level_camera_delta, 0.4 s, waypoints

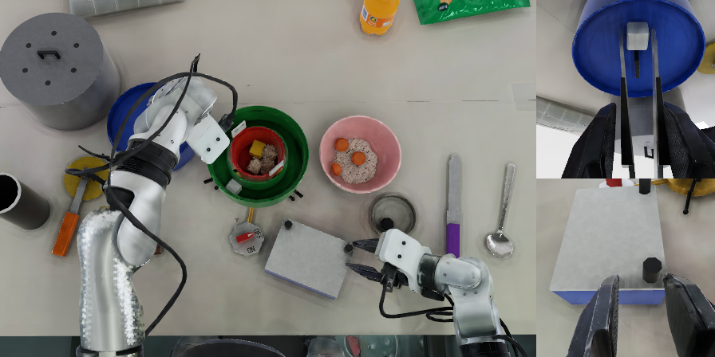R 137 868 138, -82 50 29, 35 4 93, 29. L -157 784 334, -36 89 28, -63 -1 -77, 27. Camera 923, 0 96 29, 100 0 0

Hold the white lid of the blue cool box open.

R537461494506501502501 L500500500500500500499
